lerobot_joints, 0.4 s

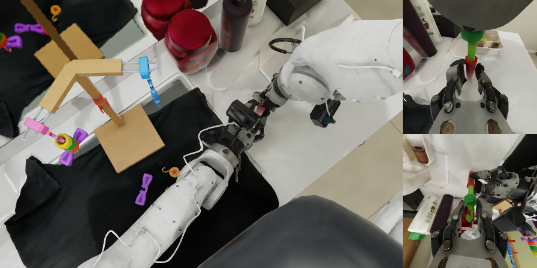R joints -109 77 81 -129 -124 3 -9, 336 -290 151, 21 6 -98, -34 94 -1, 26. L joints 34 -93 13 -63 34 4 16, 332 -285 62, 26 -95 -18, -96 -27 3, 21. Camera 211 -7 980, 17 -13 -98, -61 -79 0
{"right_j1.pos": -108.9, "right_j2.pos": 77.2, "right_j3.pos": 81.0, "right_j4.pos": -129.0, "right_j5.pos": -124.0, "right_j6.pos": 3.3, "right_j7.pos": -8.7, "right_grip.pos": 22, "left_j1.pos": 33.6, "left_j2.pos": -93.5, "left_j3.pos": 13.0, "left_j4.pos": -63.5, "left_j5.pos": 33.6, "left_j6.pos": 4.2, "left_j7.pos": 15.9, "left_grip.pos": 18}

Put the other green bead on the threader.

{"right_j1.pos": -109.3, "right_j2.pos": 77.1, "right_j3.pos": 81.1, "right_j4.pos": -128.9, "right_j5.pos": -124.0, "right_j6.pos": 3.0, "right_j7.pos": -8.4, "right_grip.pos": 32, "left_j1.pos": 33.6, "left_j2.pos": -93.5, "left_j3.pos": 13.0, "left_j4.pos": -63.4, "left_j5.pos": 33.6, "left_j6.pos": 4.2, "left_j7.pos": 15.9, "left_grip.pos": 0}
